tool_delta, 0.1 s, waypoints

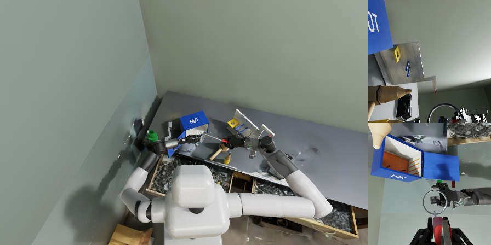R 219 1031 554, -77 51 38, -44 0 -90, 18. L 68 1103 623, 96 2 26, 4 -100 -9, 36. Camera 1340, -2 83 56, 100 2 0

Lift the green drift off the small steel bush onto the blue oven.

R500500500500500500482 L503507493500500500522
